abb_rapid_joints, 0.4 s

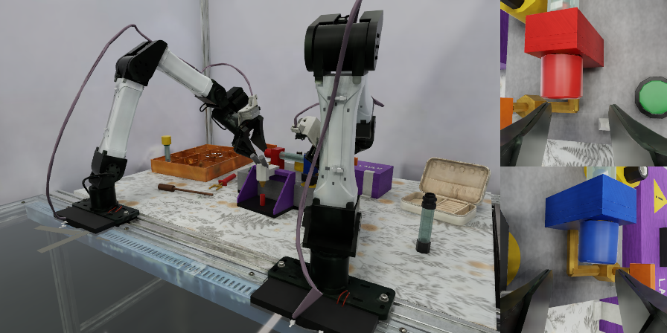R joints 9 87 40 8 -41 -75, 372 -154 115, 49 75 -45, 73 -7 68, 51. L joints -16 111 80 -28 54 76, 404 73 116, 8 -85 -53, -93 13 -34, 47. Camera -482 -471 350, 81 53 -26, 55 -84 -1
T_ROB_R: MoveAbsJ [9.5,86.6,40.5,8.3,-40.7,-75.3], vmax, fine, tool0;
T_ROB_R: g_MoveTo 50.6;
T_ROB_L: MoveAbsJ [-16.0,111.3,79.8,-27.9,54.3,76.1], vmax, fine, tool0;
T_ROB_L: g_MoveTo 46.9;

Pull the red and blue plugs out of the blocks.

T_ROB_R: MoveAbsJ [8.0,86.7,45.9,0.5,-44.2,-73.7], vmax, fine, tool0;
T_ROB_R: g_MoveTo 50.7;
T_ROB_L: MoveAbsJ [-17.1,101.8,61.2,0.4,49.8,77.5], vmax, fine, tool0;
T_ROB_L: g_MoveTo 49.1;
